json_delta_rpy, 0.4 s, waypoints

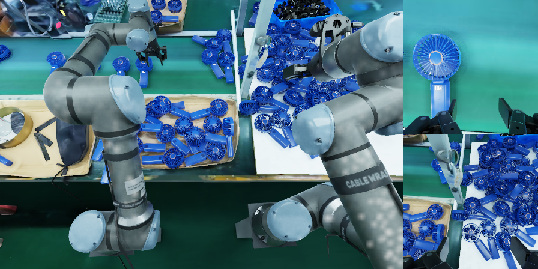R 378 -354 418, 47 2 -88, 2 -100 -1, 87. L 750 156 95, 1 0 -100, 3 -100 0, 64. Camera -40 -49 948, 42 -1 -91, -5 -100 -2

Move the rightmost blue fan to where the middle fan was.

{"left": {"position": {"x": -6.6, "y": -193.6, "z": -6.7}, "rotation": {"roll": 0.1, "pitch": -1.1, "yaw": 13.6}, "grip": 0.72}}
